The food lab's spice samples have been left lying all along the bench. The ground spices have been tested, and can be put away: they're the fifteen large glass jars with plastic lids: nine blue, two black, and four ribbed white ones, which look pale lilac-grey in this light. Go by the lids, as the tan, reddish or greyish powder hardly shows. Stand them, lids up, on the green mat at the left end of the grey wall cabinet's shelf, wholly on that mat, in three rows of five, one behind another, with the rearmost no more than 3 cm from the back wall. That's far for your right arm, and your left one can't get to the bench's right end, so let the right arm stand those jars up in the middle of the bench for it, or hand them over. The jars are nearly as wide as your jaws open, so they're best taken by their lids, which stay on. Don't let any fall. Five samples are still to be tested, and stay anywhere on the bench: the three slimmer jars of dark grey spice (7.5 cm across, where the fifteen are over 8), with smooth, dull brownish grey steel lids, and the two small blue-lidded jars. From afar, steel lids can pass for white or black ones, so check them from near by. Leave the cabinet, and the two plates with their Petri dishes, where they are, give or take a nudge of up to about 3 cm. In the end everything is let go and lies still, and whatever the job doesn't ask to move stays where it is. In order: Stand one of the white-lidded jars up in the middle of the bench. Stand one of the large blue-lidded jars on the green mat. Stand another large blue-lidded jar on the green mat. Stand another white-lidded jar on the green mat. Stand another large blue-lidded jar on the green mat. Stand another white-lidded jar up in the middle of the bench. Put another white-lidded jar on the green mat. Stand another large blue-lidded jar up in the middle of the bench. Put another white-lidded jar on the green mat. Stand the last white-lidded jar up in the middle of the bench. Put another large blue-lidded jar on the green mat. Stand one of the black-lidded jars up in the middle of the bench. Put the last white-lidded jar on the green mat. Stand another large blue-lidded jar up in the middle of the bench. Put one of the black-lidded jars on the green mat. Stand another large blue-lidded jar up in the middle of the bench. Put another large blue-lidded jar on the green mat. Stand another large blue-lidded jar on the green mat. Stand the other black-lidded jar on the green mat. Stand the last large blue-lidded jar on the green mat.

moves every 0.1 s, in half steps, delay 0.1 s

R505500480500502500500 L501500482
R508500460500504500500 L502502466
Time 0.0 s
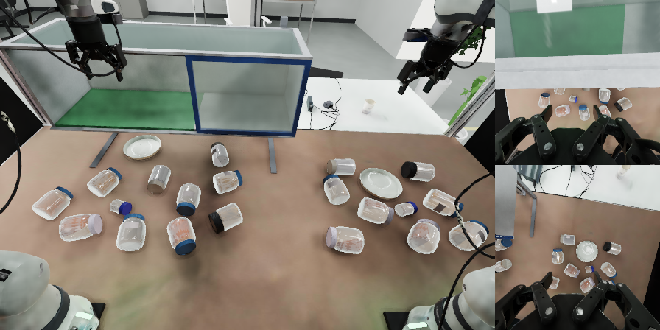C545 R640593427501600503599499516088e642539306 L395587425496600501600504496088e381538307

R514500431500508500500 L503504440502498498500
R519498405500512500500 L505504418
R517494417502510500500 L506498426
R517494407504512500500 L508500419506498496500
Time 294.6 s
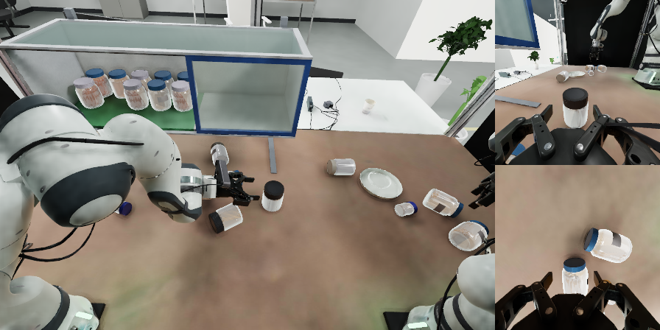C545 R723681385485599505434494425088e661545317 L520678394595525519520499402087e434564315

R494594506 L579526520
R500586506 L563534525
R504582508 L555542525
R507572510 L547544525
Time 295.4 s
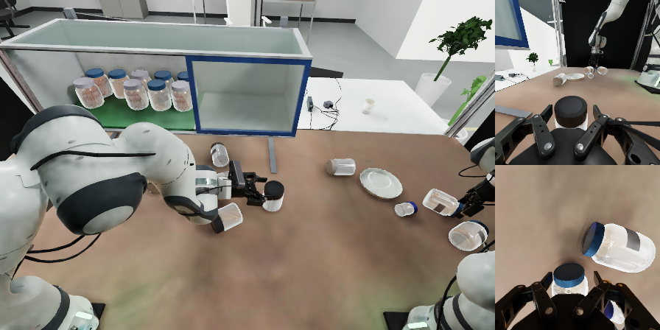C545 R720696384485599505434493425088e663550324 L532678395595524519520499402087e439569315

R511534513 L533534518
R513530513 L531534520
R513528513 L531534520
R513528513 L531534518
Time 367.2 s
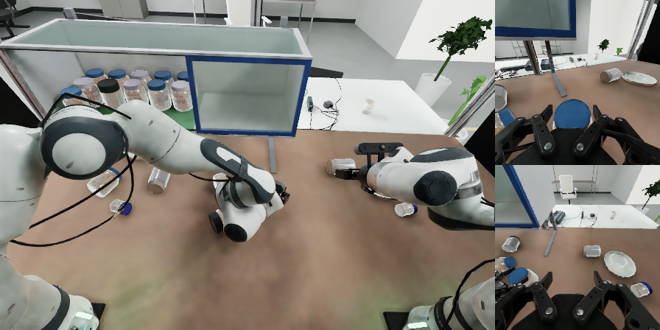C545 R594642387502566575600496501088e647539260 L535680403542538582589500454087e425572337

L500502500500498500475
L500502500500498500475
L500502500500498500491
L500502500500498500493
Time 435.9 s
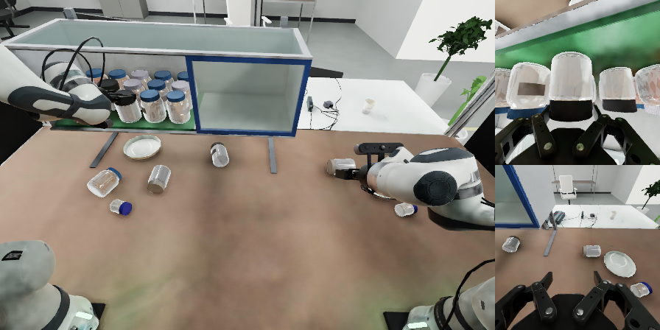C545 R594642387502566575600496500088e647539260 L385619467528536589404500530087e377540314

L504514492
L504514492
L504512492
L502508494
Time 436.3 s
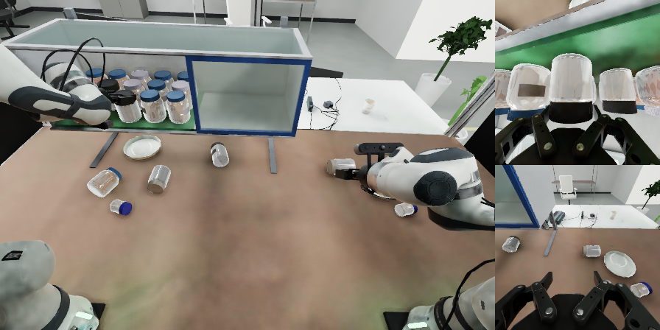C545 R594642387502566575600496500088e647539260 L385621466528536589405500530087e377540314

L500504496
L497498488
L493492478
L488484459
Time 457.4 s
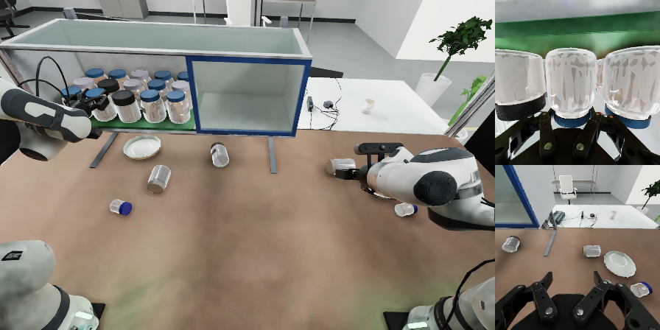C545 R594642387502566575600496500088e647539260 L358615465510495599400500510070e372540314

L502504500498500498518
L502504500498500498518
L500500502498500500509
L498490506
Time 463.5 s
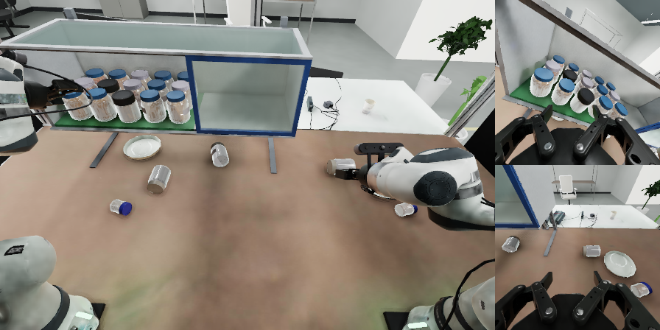C545 R594642387502566575600496500088e647539260 L362600428517547587591459504088e392539270

L505502486509524552500
L507502484509522550500
L507502484509522550500
L507506484506518542500
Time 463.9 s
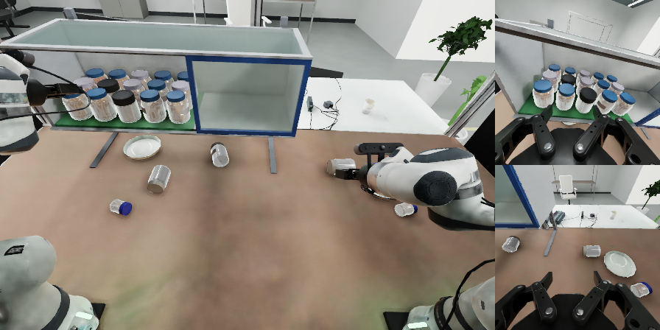C545 R594642387502566575600496500088e647539260 L362597427514546588598484492088e393539268

L507508484506516536500
L507514486503510524500
L505516486501506514500
L505518488500504506500
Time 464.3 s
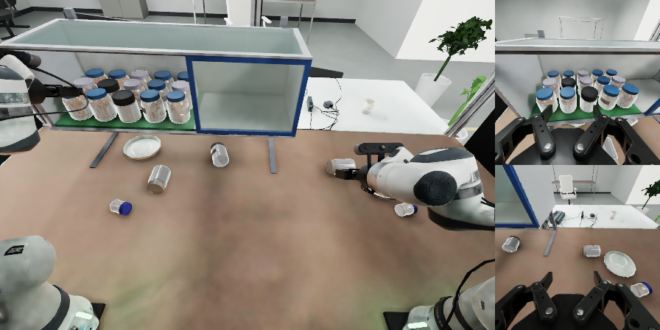C545 R594642387502566575600496500088e647539260 L362596427512545588599498487088e393539267

L505520488
L505520488
L505520488
L505516490
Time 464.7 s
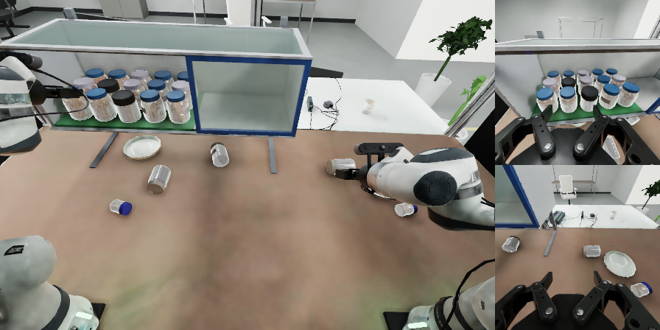C545 R594642387502566575600496500088e647539260 L362597426512546588599499487088e394540267

L506508494
L506502498
L506498500
L504498500
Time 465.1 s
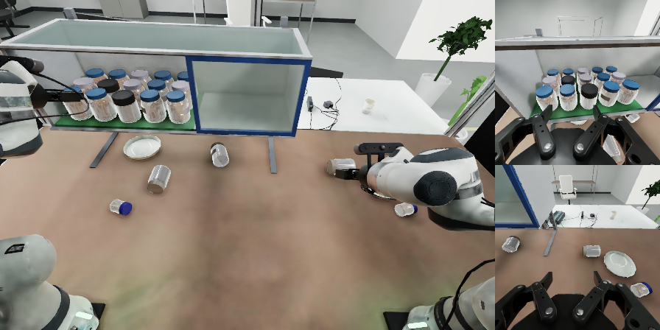C545 R594642387502566575600496500088e647539260 L362598425513546588599500486088e395540267

hold
hold
hold
hold
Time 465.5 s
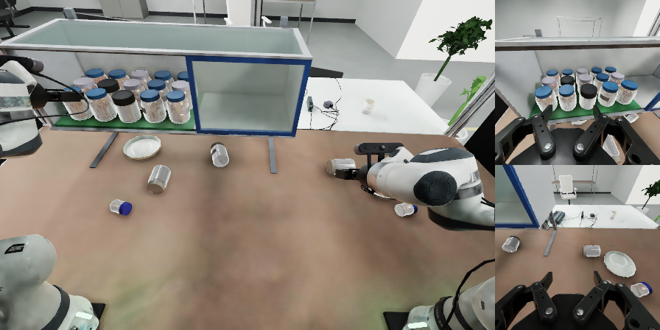C545 R594642387502566575600496500088e647539260 L363598425513545588599500485088e396540266

hold
hold
hold
hold
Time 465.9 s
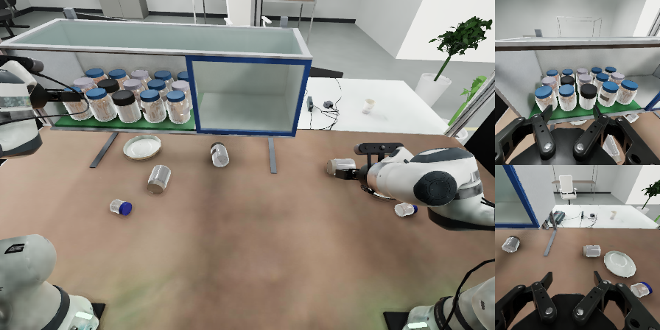C545 R594642387502566575600496500088e647539260 L363598425513545588599500485088e396540266

hold
hold
hold
hold
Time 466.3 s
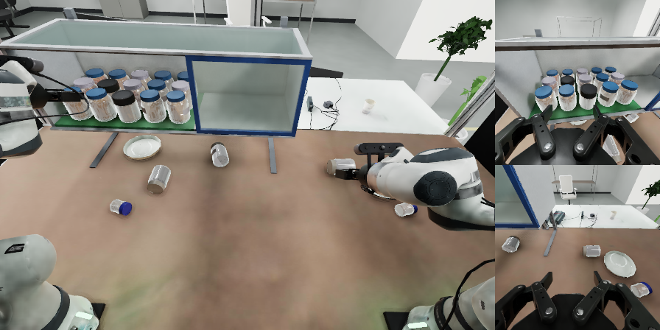C545 R594642387502566575600496500088e647539260 L363598425513545588599500486088e396540266

hold
hold
hold
hold
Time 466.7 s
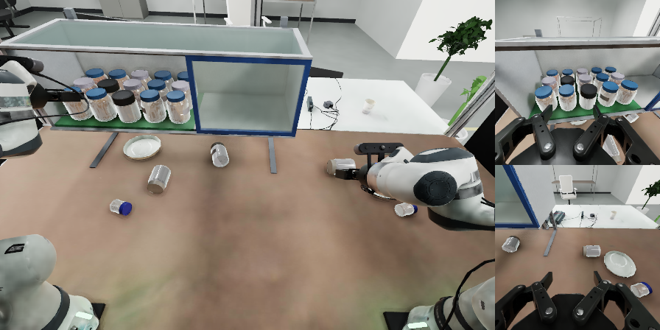C545 R594642387502566575600496500088e647539260 L363598425513545588599500486088e396540266

done
